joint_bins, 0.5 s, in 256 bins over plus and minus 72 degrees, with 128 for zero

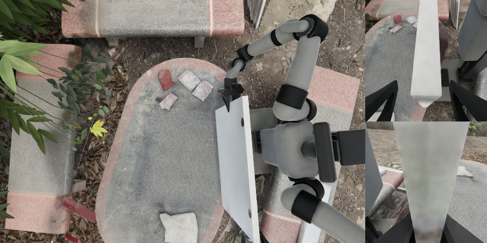R joints -49 109 -90 -119 49 -56 -63, 198 -185 293, 5 98 -21, 100 -3 7, 22. L joints -45 145 -56 -126 77 -45 -96, 203 294 448, 4 -82 -57, -100 0 -7, 65. Camera 419 -88 1390, -1 -6 -100, -100 9 0

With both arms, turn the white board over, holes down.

128 128 128 128 128 128 128 0 134 110 85 132 126 104 159 187
